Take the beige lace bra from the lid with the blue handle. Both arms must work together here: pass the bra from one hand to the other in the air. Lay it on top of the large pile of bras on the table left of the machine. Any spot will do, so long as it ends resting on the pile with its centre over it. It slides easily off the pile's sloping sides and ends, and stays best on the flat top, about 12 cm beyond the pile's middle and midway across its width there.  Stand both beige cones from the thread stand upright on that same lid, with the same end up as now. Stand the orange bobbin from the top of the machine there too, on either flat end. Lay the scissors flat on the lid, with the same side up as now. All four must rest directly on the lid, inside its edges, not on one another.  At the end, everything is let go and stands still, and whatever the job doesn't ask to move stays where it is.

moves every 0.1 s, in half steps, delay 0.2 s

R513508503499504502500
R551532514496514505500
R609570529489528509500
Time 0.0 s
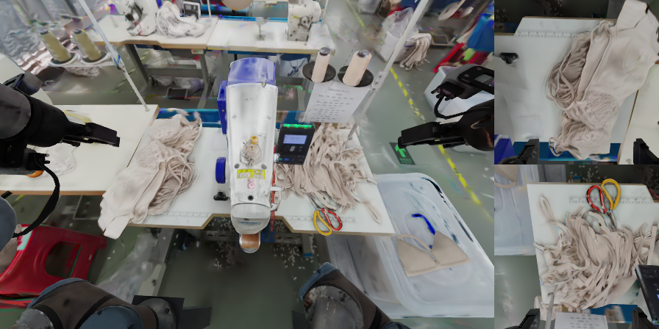C555 R590579325503586550400502503087 L410583331499588548400498503088

R675618538483546514500
R739672537478564520500
R701650526480554517500
R733692509478566520500
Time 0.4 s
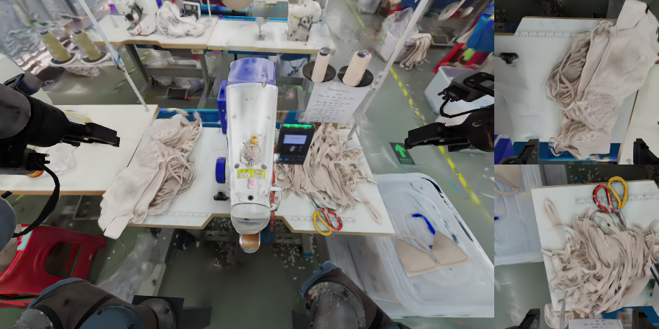C555 R605588328506589545401498517087 L410583331499588548400498503088

R672648498483550514500
R707698475479564519500
R655656474483550514500
R691712444479566519500
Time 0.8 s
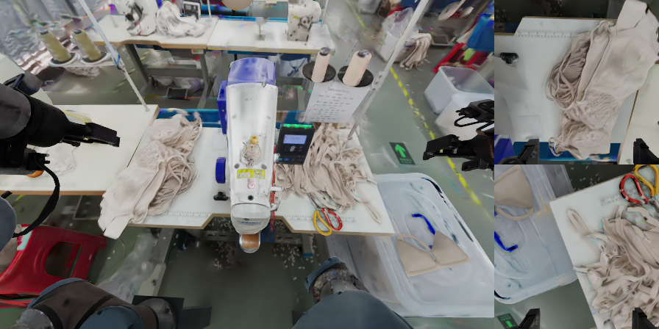C555 R630609330509593536409493541087 L410583331499588548400498503088

R643666451484552516500
R667722416479568519500
R625674430484552513500
R636724395480566517500
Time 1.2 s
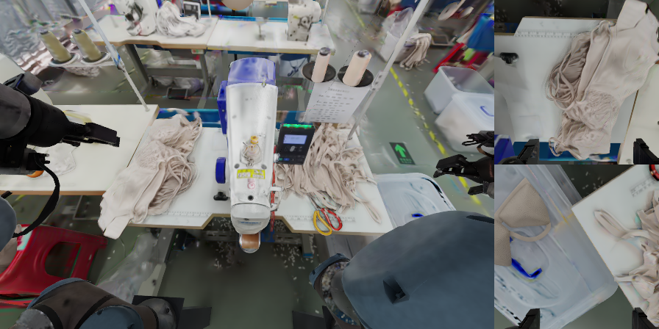C555 R651631325510596526422491562087 L410583331499588548400498503088

R599672414484550513500
R603716381480562517500
R572664406484548513500
R569698378481558516500
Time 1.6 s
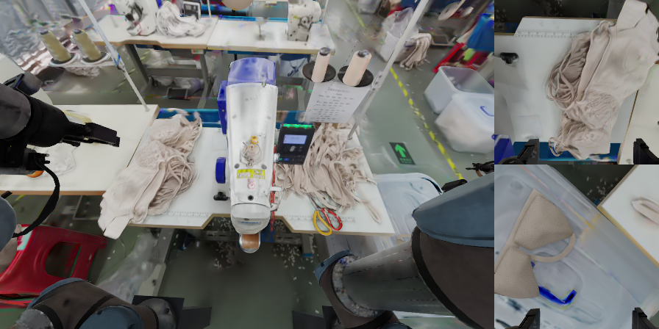C555 R667658312508599515443493582087 L410583331499588548400498503088

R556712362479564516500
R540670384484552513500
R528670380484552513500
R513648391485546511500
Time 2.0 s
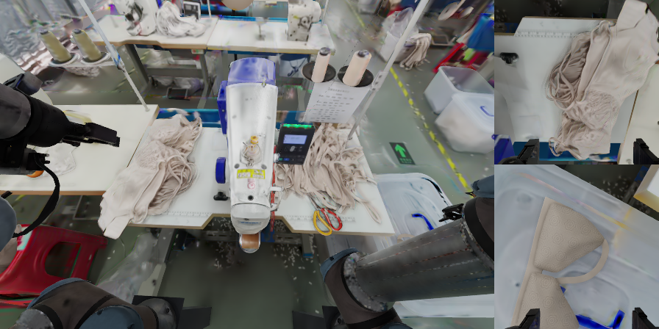C555 R675681298504600505464496593087 L410583331499588548400498503088

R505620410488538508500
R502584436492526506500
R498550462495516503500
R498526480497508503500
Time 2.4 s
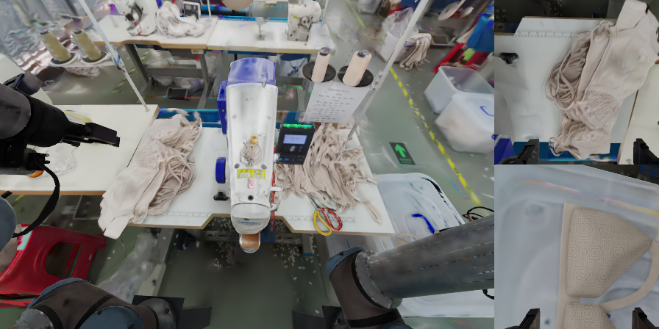C555 R676696287501600500480500598087 L410583331499588548400498503088

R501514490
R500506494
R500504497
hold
